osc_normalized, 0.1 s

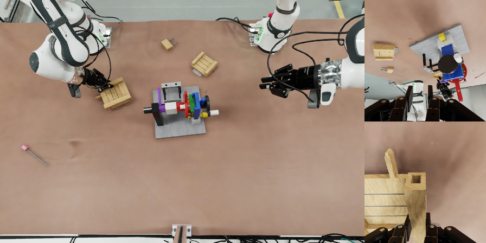R 296 -366 60, -25 41 -87, -90 -44 5, 24. L 446 322 301, -26 -73 -63, 92 -39 8, 27. Camera 827 30 932, -34 -2 -94, 0 100 -2

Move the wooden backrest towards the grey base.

[-0.046, 0.052, -0.003, 0.000, 0.000, 0.052, 0.99, 0.000, 0.000, 0.000, 0.000, 0.000, 0.000, 0.40]
